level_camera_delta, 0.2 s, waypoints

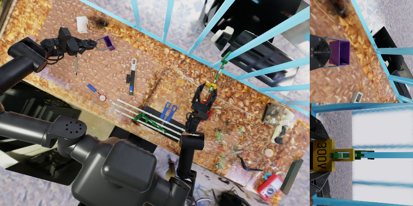R 312 851 77, 45 9 89, 89 0 -45, 62. L -351 894 330, 65 68 33, 45 1 -89, 0. Camera 996, 0 100 -2, 100 0 0

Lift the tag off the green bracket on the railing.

R495500487498500500458 L499496499500500500500
